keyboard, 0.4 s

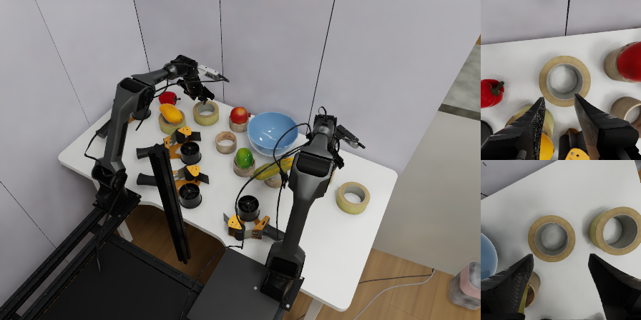R 299 1011 825, 19 97 16, 57 2 -82, 82. L -161 1027 1158, 12 96 27, 86 4 -50, 44. Camera 1144, 0 77 63, 100 -1 0

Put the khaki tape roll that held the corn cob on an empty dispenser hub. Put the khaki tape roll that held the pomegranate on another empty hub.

R> d15 f15 s5 k1 q1 L> a9 f7 w18 k1
